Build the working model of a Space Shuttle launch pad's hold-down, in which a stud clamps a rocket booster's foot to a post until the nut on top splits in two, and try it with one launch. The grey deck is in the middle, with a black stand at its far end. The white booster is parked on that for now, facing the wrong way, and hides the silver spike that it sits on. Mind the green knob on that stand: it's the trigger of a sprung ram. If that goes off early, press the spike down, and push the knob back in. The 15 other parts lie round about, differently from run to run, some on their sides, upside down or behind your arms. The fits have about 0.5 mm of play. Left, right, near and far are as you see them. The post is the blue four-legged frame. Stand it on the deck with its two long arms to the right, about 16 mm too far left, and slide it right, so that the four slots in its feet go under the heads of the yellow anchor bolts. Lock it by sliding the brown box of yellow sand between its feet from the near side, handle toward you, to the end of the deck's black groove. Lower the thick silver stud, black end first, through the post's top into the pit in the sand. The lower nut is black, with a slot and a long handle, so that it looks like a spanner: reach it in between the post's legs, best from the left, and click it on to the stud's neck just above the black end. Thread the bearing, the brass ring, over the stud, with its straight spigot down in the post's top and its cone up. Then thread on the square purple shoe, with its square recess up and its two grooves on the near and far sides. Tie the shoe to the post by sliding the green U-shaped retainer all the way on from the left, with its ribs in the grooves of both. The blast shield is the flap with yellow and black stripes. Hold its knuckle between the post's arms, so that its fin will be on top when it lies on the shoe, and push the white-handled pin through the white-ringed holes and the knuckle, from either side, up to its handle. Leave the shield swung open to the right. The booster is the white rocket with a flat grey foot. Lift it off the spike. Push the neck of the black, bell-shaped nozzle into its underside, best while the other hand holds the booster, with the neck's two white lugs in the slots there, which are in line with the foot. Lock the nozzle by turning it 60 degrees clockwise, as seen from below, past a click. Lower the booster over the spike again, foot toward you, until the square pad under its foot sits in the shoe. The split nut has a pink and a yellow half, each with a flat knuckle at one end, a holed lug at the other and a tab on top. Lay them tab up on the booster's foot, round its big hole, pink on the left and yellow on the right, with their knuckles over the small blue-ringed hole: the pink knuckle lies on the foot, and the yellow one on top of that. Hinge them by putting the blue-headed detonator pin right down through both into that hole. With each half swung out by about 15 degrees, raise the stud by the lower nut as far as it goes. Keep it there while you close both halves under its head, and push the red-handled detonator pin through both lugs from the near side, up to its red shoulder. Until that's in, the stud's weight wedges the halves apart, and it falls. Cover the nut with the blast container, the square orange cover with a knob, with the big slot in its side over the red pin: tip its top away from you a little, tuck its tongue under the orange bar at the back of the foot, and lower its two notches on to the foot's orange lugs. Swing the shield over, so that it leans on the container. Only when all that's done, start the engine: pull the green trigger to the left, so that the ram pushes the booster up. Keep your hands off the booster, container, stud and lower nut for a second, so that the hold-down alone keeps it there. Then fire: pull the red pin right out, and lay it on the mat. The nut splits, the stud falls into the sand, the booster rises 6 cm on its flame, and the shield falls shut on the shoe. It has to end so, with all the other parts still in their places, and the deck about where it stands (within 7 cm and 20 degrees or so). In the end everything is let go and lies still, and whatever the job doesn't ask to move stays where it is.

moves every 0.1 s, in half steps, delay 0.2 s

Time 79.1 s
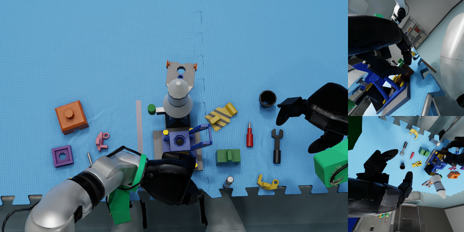C573 R554711307467593482423484561061e581690255 L506748295544576547425503566014e452695266

L496502506
L494502506
L494502504
L494502504
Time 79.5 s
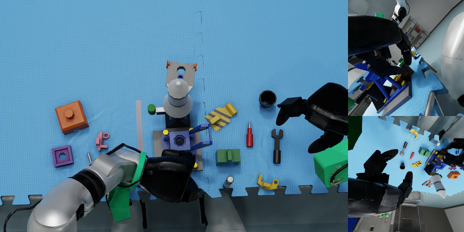C573 R554711307467593482423484561061e581690255 L506748296544576547425503566014e453694267

L494502504
L494502504
L494502504
L494502504
L494502504
L496502504
L496502504
L496502502
L496502502
L496502502
